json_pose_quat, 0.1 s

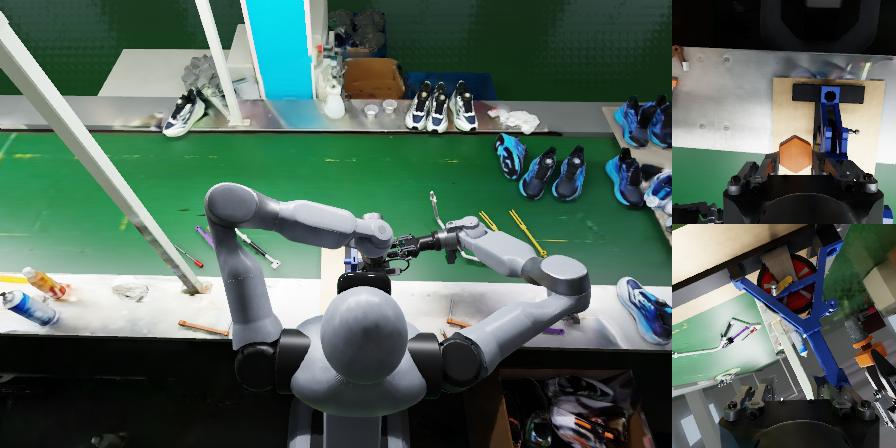R 417 -94 214, -13 97 -21, -90 -3 43, 39. L 312 -59 235, 9 -6 -99, -8 99 -7, 36. Camera -192 33 1330, 54 2 -84, 3 -100 -1
{"right": {"position": [0.417, -0.094, 0.214], "rotation": [0.296, -0.458, 0.631, 0.552], "gripper": 0.039}, "left": {"position": [0.312, -0.059, 0.235], "rotation": [0.042, -0.040, 0.998, -0.031], "gripper": 0.036}}

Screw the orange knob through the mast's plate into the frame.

{"right": {"position": [0.397, -0.098, 0.202], "rotation": [0.277, -0.415, 0.647, 0.576]}, "left": {"position": [0.293, -0.043, 0.207], "rotation": [0.026, -0.031, 0.999, -0.020], "gripper": 0.000}}
